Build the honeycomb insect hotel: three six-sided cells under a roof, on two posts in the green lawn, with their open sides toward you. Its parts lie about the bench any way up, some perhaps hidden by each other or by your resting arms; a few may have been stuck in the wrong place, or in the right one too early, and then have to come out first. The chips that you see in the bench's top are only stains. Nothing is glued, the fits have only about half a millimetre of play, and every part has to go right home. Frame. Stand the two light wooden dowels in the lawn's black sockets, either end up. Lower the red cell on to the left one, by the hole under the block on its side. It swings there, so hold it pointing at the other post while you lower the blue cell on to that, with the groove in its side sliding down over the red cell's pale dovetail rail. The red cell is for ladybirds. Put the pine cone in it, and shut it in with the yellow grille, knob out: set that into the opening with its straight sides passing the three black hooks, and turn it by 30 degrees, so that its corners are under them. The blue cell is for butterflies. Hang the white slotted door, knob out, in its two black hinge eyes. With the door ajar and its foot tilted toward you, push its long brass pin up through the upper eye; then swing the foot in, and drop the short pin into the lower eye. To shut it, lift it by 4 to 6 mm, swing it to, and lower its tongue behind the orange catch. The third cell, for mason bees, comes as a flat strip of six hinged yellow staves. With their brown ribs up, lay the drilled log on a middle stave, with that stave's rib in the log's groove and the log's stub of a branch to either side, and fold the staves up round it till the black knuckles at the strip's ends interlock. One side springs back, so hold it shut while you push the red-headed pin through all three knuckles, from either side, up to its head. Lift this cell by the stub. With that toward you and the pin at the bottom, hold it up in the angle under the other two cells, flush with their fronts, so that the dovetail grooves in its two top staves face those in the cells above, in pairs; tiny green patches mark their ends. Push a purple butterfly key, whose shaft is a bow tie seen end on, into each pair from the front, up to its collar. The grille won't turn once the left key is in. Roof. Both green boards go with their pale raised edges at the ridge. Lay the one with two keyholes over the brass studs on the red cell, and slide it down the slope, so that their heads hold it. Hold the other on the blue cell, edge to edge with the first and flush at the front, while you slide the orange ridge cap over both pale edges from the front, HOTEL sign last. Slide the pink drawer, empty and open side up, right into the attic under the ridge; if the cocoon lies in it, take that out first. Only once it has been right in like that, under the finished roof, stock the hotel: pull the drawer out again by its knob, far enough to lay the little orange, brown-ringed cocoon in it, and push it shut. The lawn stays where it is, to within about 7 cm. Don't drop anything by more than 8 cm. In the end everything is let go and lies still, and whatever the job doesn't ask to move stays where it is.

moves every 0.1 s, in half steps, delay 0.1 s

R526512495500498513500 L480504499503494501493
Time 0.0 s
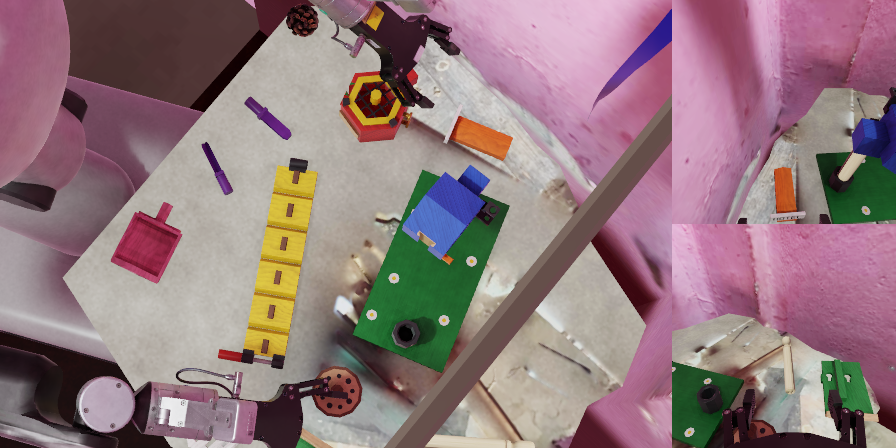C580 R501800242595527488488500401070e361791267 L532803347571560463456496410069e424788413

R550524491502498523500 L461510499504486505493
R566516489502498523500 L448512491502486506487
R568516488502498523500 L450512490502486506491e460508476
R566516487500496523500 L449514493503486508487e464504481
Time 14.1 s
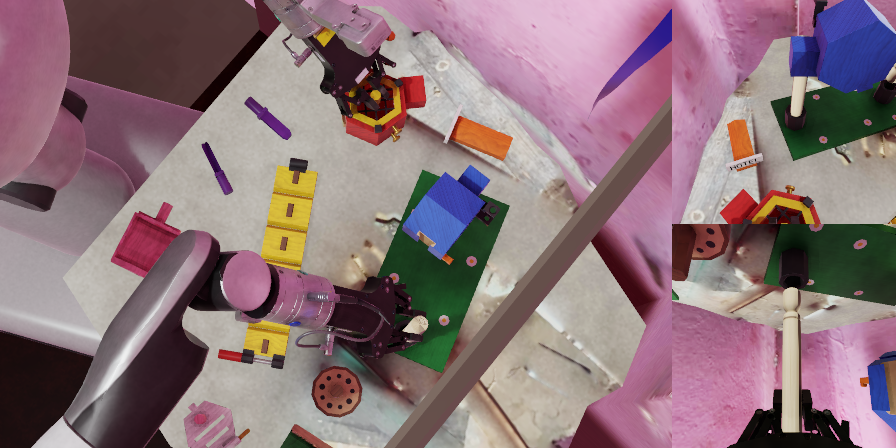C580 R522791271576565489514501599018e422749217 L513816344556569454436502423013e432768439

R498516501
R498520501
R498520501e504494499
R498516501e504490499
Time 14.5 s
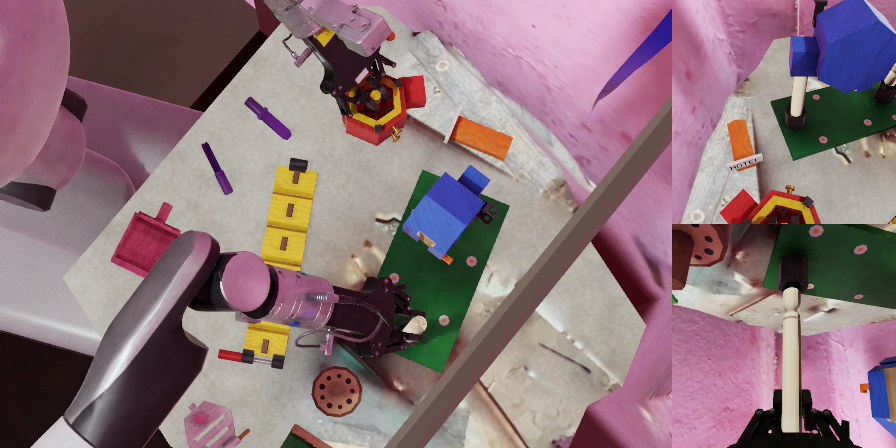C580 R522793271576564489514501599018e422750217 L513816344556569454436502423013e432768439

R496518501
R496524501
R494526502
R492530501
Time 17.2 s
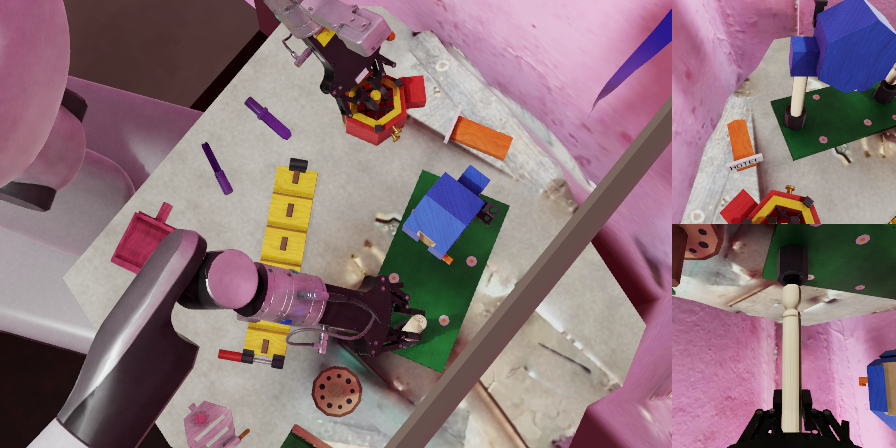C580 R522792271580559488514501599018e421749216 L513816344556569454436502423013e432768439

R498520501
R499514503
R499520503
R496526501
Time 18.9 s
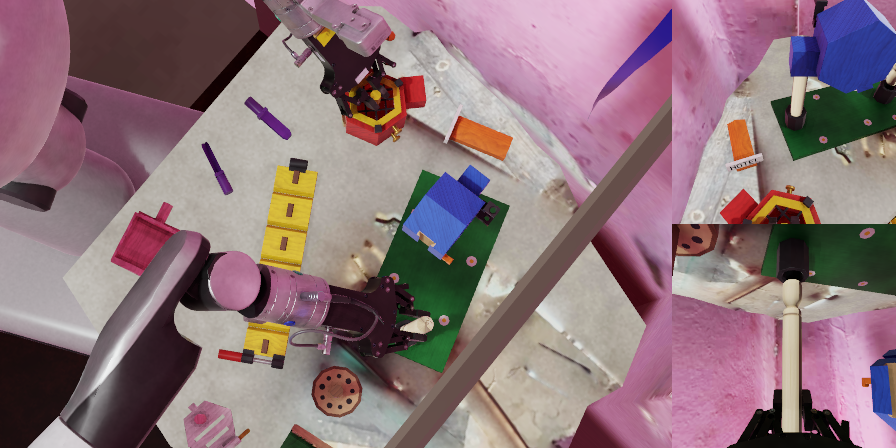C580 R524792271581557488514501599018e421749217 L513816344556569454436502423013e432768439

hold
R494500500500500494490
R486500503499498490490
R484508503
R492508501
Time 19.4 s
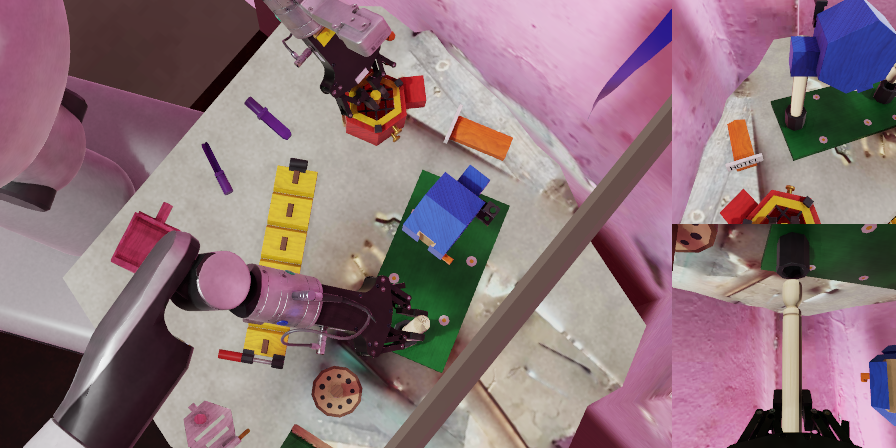C580 R523791271584553488514501599018e420750216 L513816344556569454436502423013e432768439

R496508501
R498514501
R498518501
R498520501
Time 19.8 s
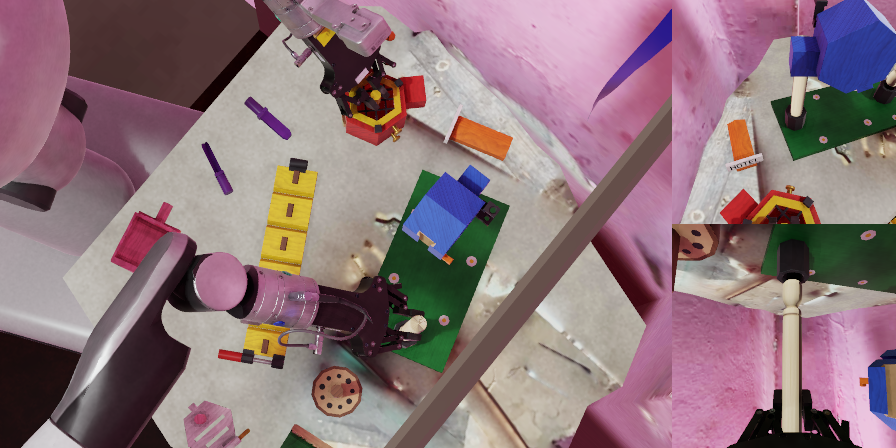C580 R522793271584553488514501599018e419750216 L513816344556569454436502423013e432768439

R499520503
R498522501
R496528501
R494530500
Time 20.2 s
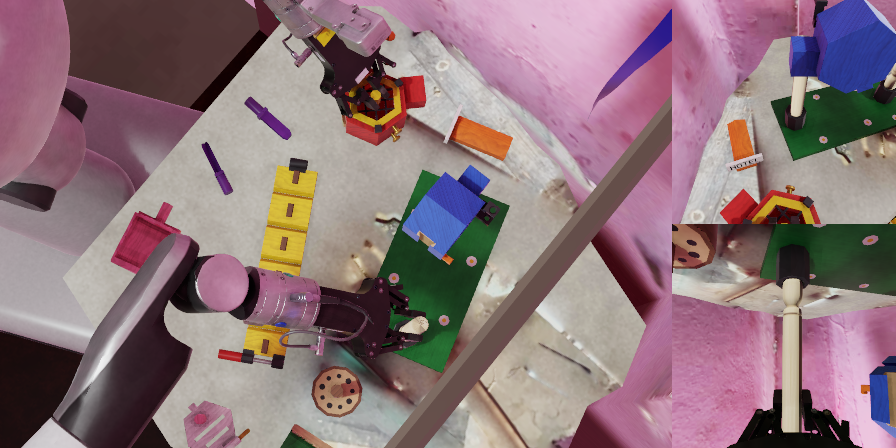C580 R523795271584552488514500599018e419751216 L513816344556569454436502423013e432768439

R496526501
R496524501
R496516501
R496516501
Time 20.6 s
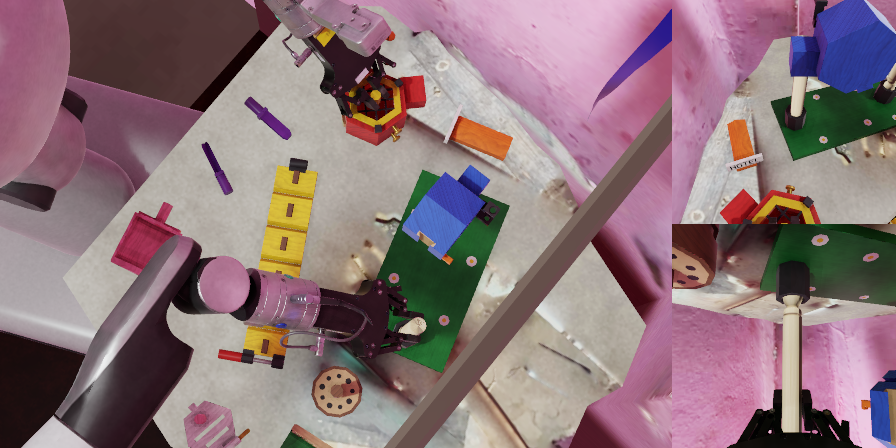C580 R523799271584553488514500599018e419752217 L513816344556569454436502423013e432768439

R496520501
R496518499
R496522499
R496528499
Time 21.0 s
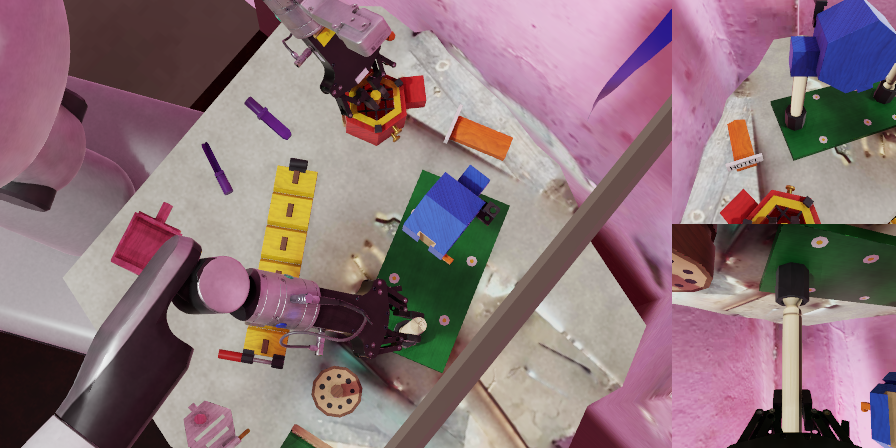C580 R523799271585552488514500599018e419753217 L513816344556569454436502423013e432768439

R494528500
R491528499
R500500500500500500490
hold
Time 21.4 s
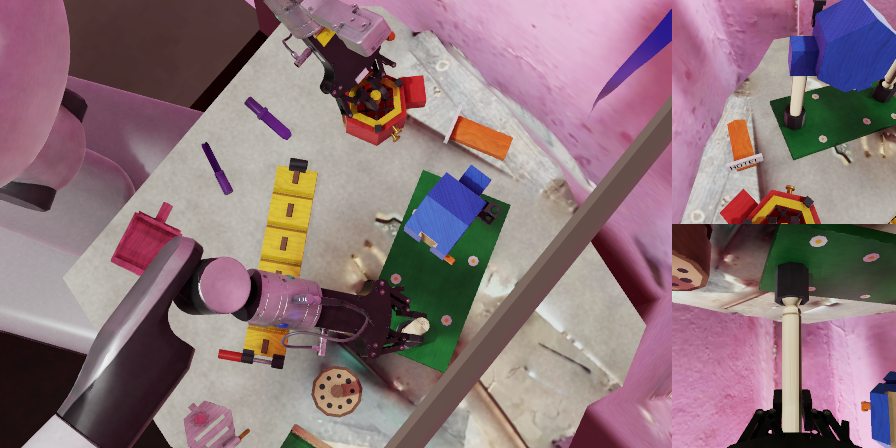C580 R524799271585551488514500599018e419753217 L513816344556569454436502423013e432768439

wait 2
R496504499
R492504501499500504490
R492502501
R496500501502500499490
R498504501502500495490
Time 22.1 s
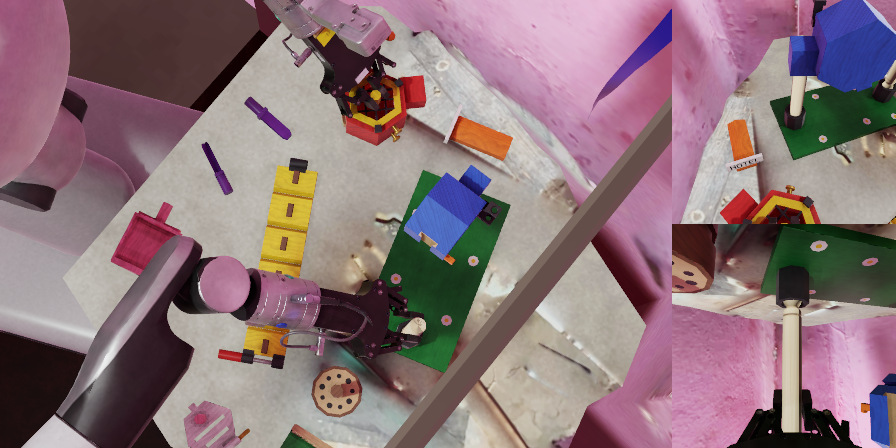C580 R523800271585552488514500599018e419753217 L513816344556569454436502423013e432768439

R501508502
R501514502501500502490
R501514502501500504490
R503514501
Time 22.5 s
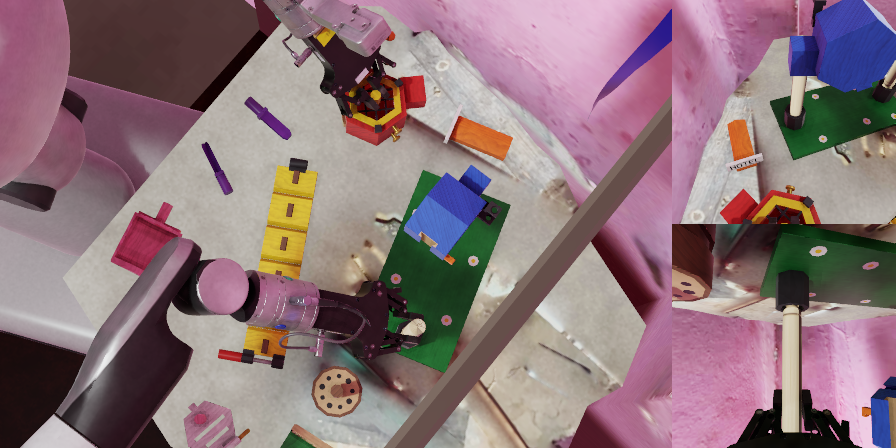C580 R523801271585551488514500599018e419754217 L513816344556569454436502423013e432768439

R505516502502500499490
R505510502
R501508502
R497508503
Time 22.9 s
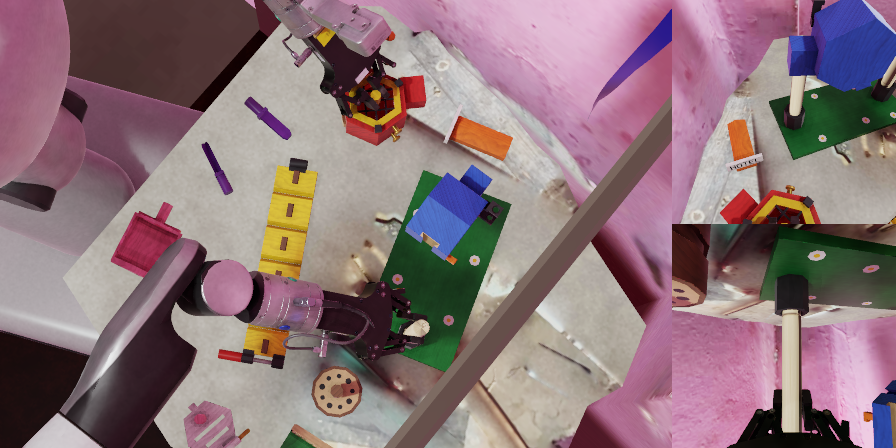C580 R524802271585551488515499599018e419754218 L513816344556569454436502423013e432768439

R497508503
R497508503
R497508503
R497508503
R497508503
R497508503501500502517 L503500501
R497508503501500502517 L502498499
R480494505501500502514
R465474504 L500496500
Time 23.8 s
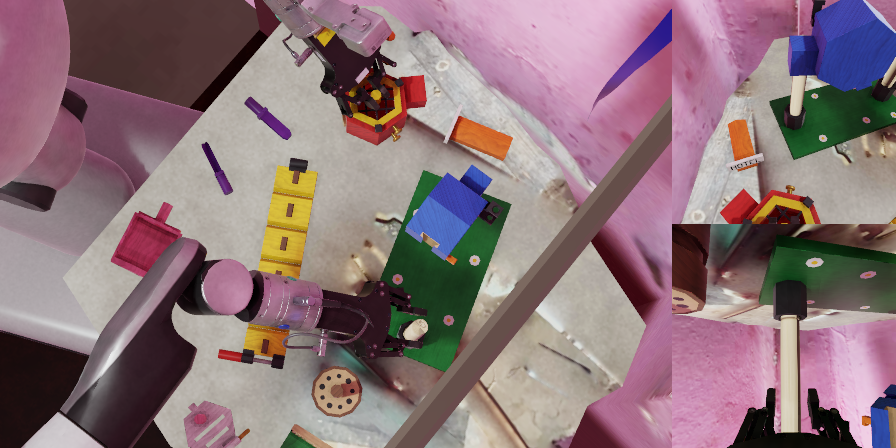C580 R523803271585552488515499599032e419754217 L513816344556569455436502423013e432768439

R466454499
R473442495501498497500
R477430483499496492500
R475430471496494489500
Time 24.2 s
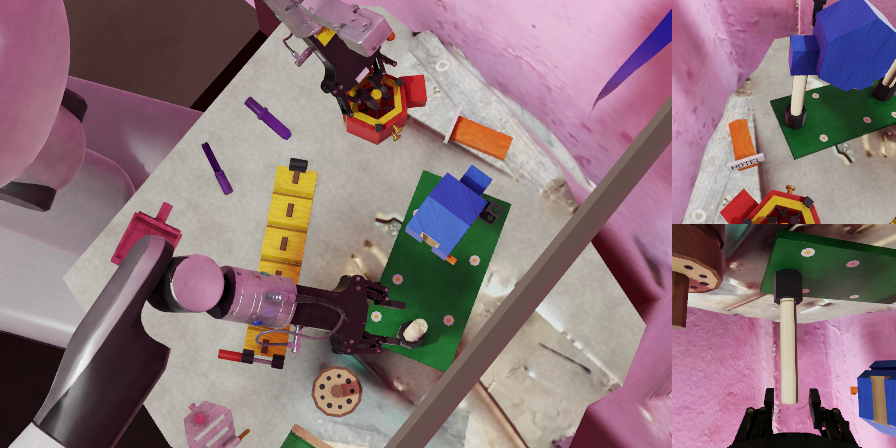C580 R516795272585552490513498599033e414751214 L513816344556569455436502423013e432768439

R482448474497496492500
R478454469499496490500
R471448466497492486500
R471456461496494489500
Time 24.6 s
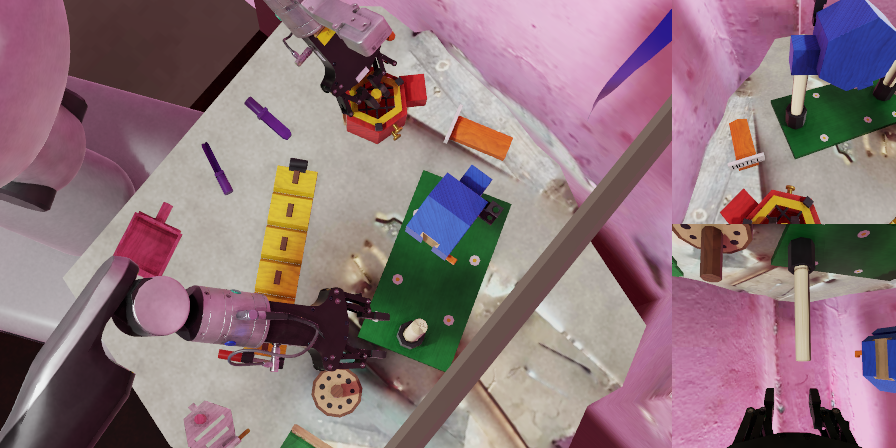C580 R511785267589546493508499600033e406745209 L513816345557569455436502423013e432768439

R486476478540518492500
R497488492580538493500
R499498498592542495500
R499500498594544494500e480540509
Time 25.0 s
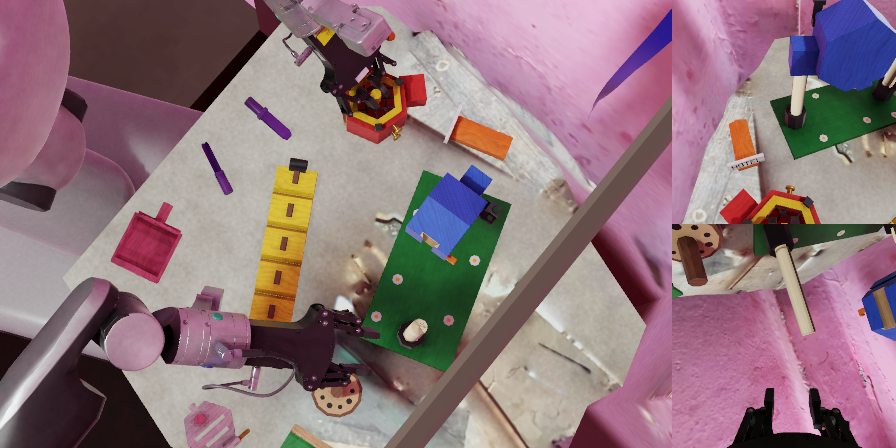C580 R508780263590543495523461589033e397744207 L513816344557569455436502423013e432768439

R499500498593544492500e479546514
R495506504594542494500
R496504501594542496500
R499500503594544494500
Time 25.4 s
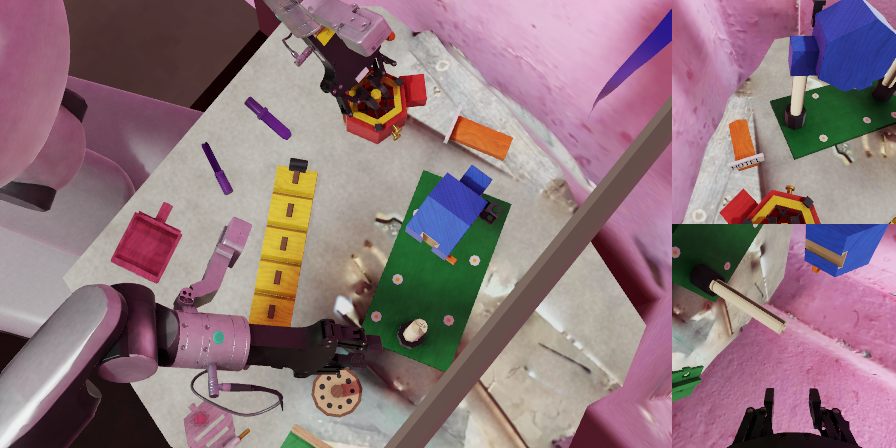C580 R508780263591542496541415532033e393752209 L513816344557569455436502423013e432768439

R498500501594544494500
R497504503594542494500
R496504499594544494500e454626597
R496506501596544495500e454636633
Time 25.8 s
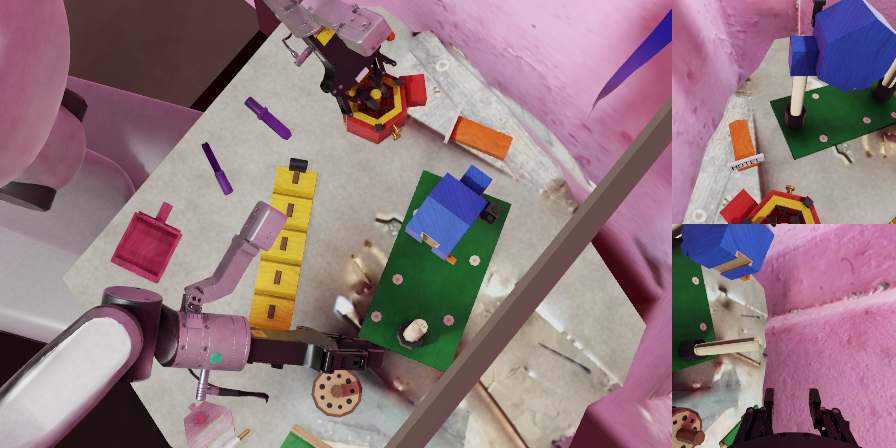C580 R509779263591540495535416458033e388768220 L513816344557569455436502423013e432768439

R496508501600546496500
R496506499600546496500
R496504499600546494500
R497502499600546494500
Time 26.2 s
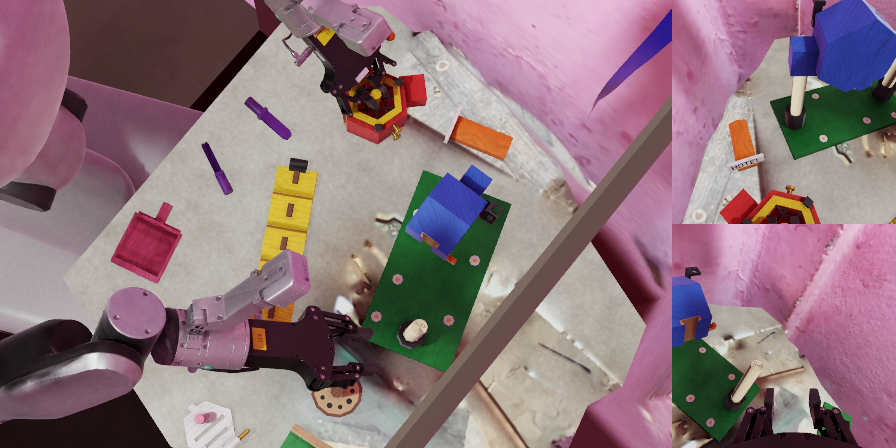C580 R509780263591541495509467406033e382791250 L513816344557569455436502423013e432768439

R494520525558516501493
R493534551514486504493
R491538552498478505495
R491538552498476505490e477492453
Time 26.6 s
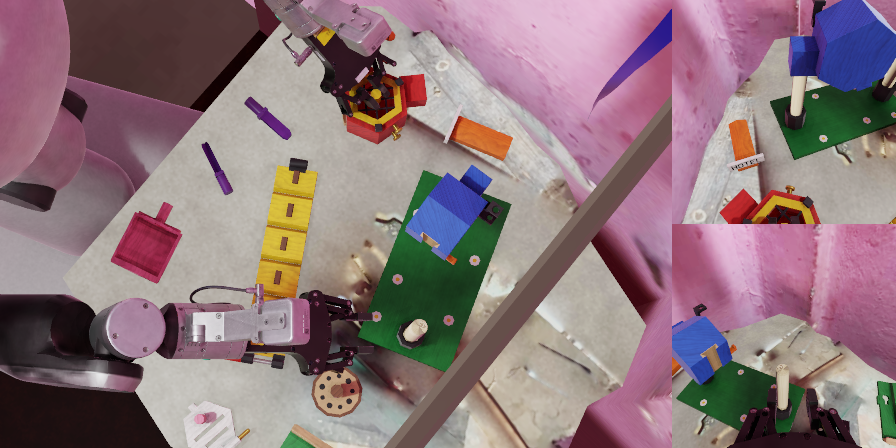C580 R508784270591542503503499400028e380796270 L513816344557569455436502423013e432768439

R491540558498472505491e481492447
R491536546495476504494
R492534550497476503491
R492538556499474504492
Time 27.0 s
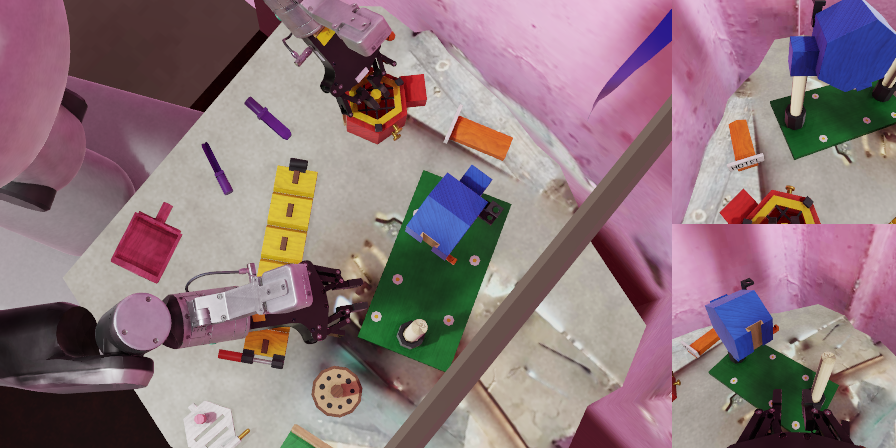C580 R506791282588544519522499402018e377794262 L513816344557569455436502423013e432768439

R494534549499478504494
R494532549497478503494
R495534557497474503495
R496530548499476503500
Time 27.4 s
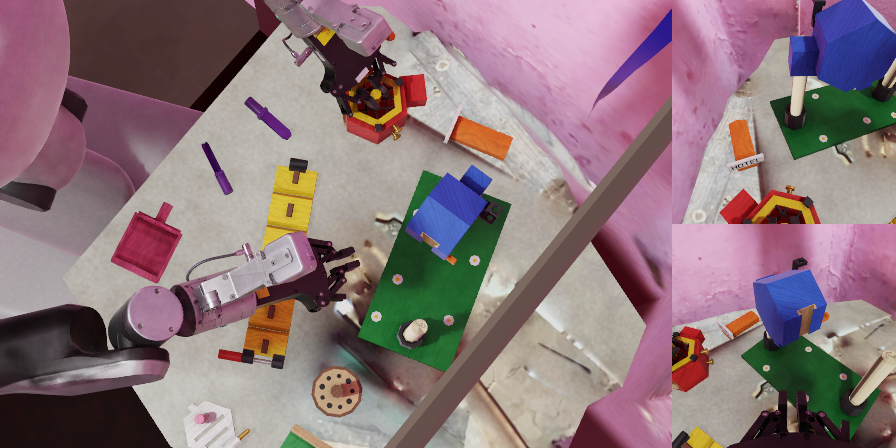C580 R504799293581547534539499408007e377793257 L513816344557569455436502423013e432768439

R500530547500474500495
R502538552500472500495
R503530539498478501500
R506530540499476498500
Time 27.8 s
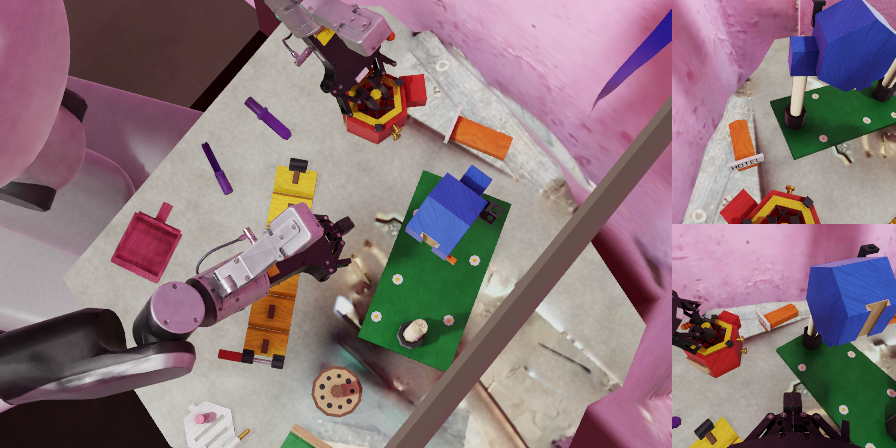C580 R504806304573548548555500417000e381792252 L513816344557569455436502423013e432768439

R509536550503470497500
R508530533502480499500
R510526533501480497500
R509534548502470495500
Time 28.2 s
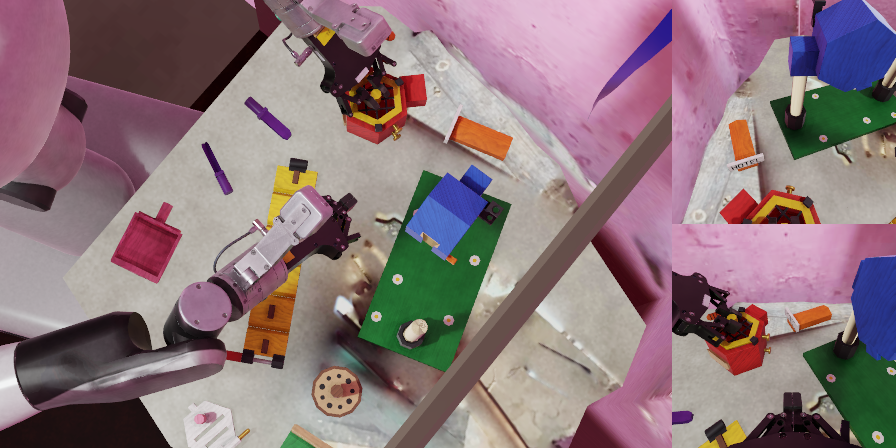C580 R504812313564546561569501428000e387791249 L513816344557569455436502423013e432768439

R510526533501478497500
R512526534499480498500
R512530545501474497500 Le510494503
R510524535501480497500 Le510494503
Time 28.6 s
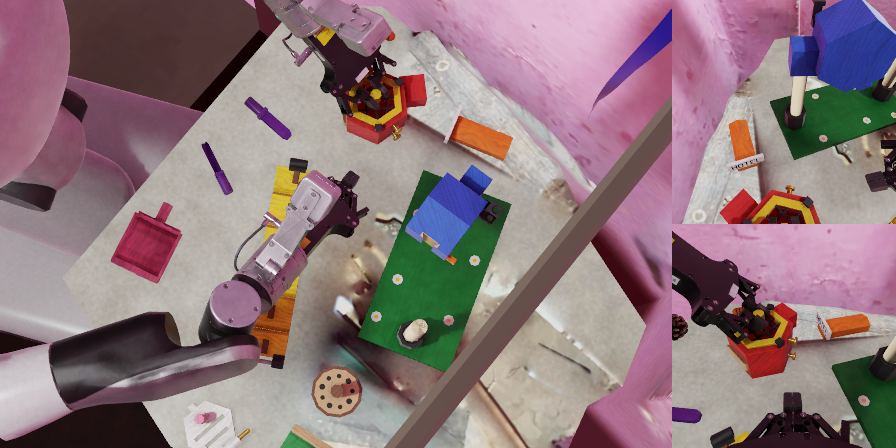C580 R505819322553544573581500441000e395791249 L513816344556569455436502423013e432768439

R514516527501488497500
R512516528501490497500
R511514526501490497500
R509510518499492498500
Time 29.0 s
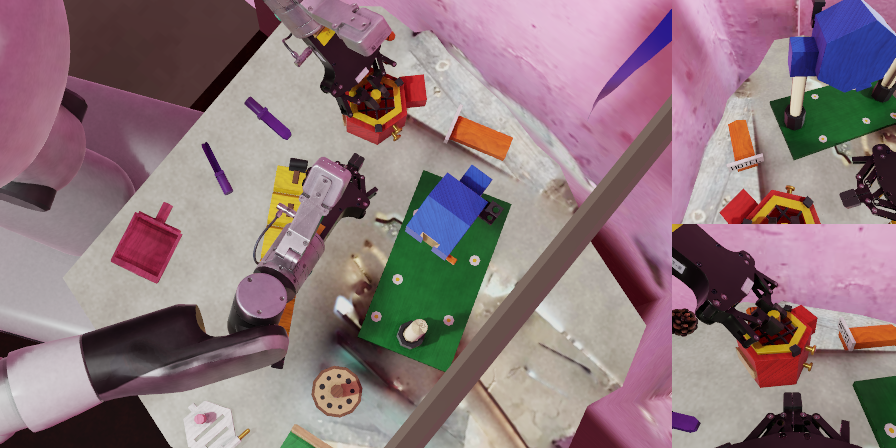C580 R507824328546542579586500450000e401791251 L513816344557569455436502423013e432767439

R510506516
R511504513
R510504511
R510502509
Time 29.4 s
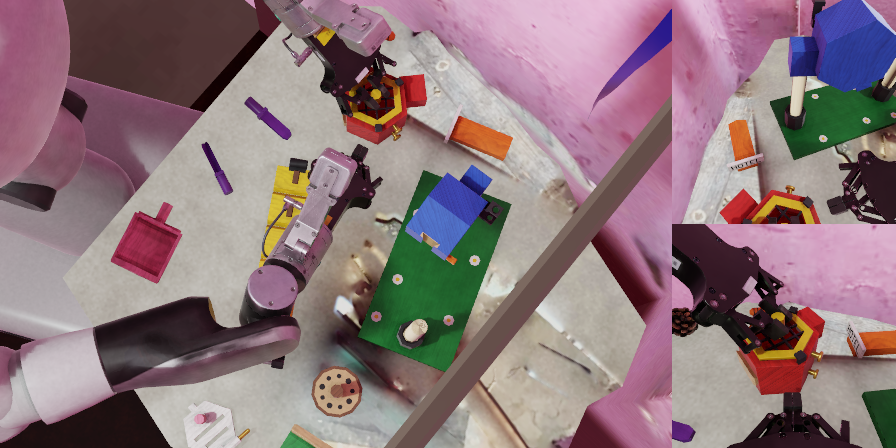C580 R508826332544542580588500452000e405791253 L513816344557569455436502423013e433767439

R508502512
R510502511
R507502508
R505498502
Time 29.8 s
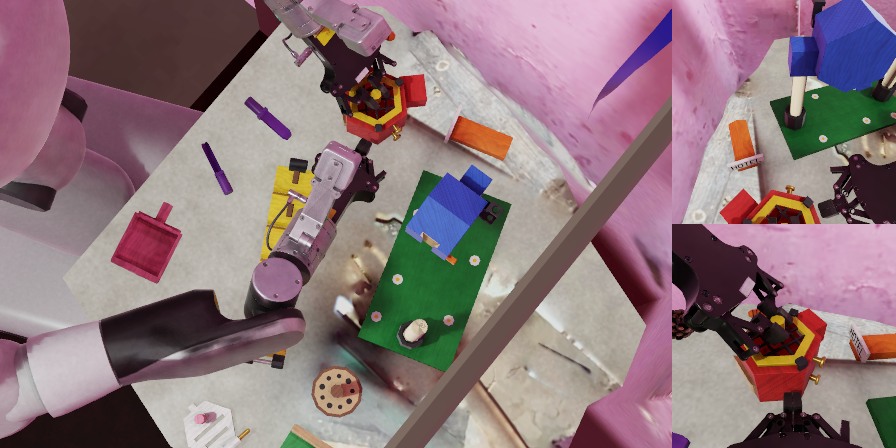C580 R510827334544542580588500452000e406791255 L513816344557569455436502423013e433767439

R504498499
R504498499
R504498499
R504496499
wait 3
R505496502
R508492504501500502500
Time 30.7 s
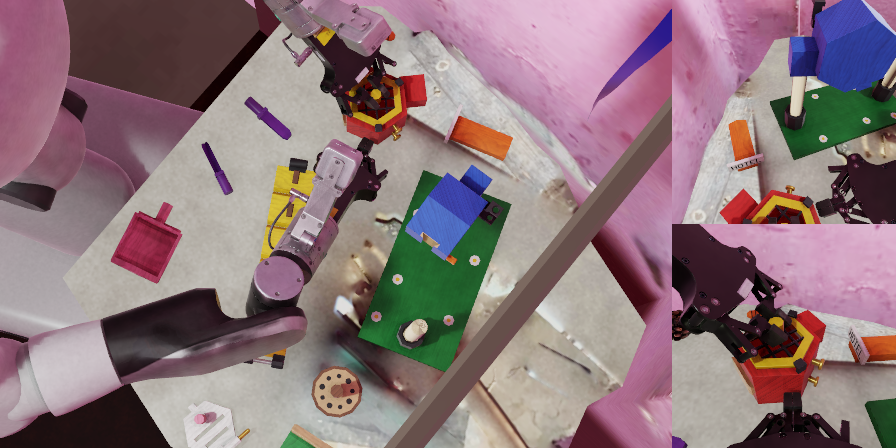C580 R510827334544542580588499452000e407791255 L513816344557569455436502423013e433767439

R508492504
R506494504
R506498506501498502500
R508500504501496502500
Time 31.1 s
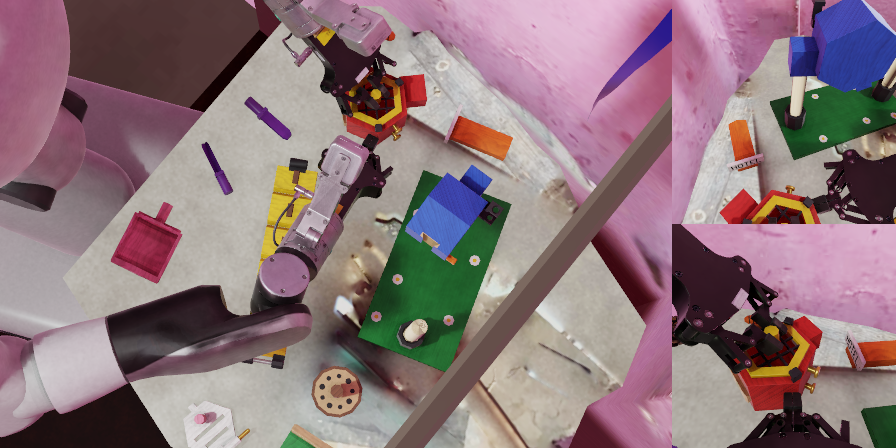C580 R512825335543542580588500452000e408790256 L513816344557569455436502423013e433767439

R511500500500494500500
R510500499502494499500
R510498499502494499500
R511500500501494502500
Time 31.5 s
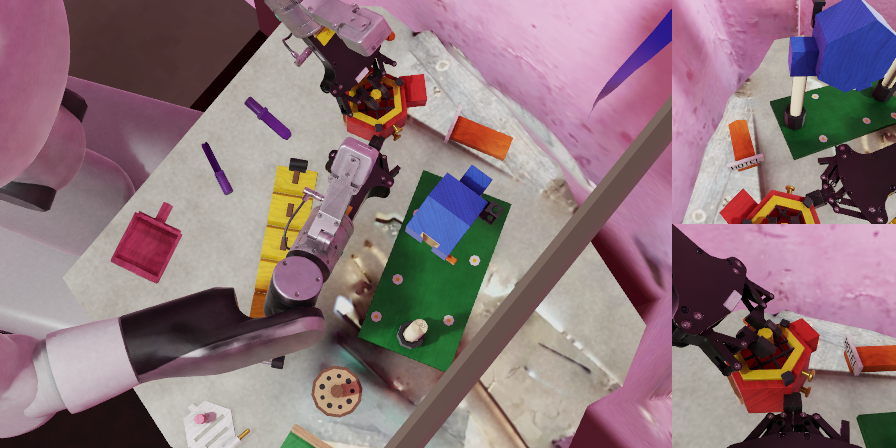C580 R514825335540542581590500455000e412789256 L513816344557569455436502423013e433767439

R511498502500492500500
R512498504500490500500
R512498504500490500500
R512498504500490500500
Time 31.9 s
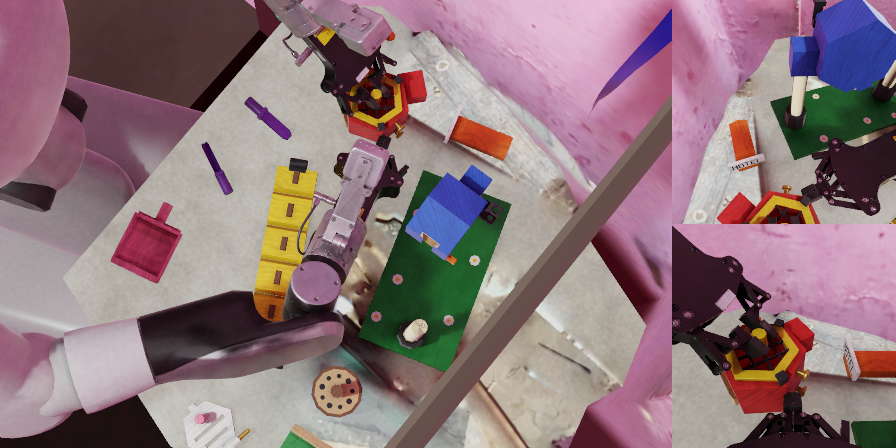C580 R516825335535542584592500461000e417787256 L513816344557569455436502423013e433767439

R511498507500490500500
R511498507500490500500
R509498507500490500500
R506498506
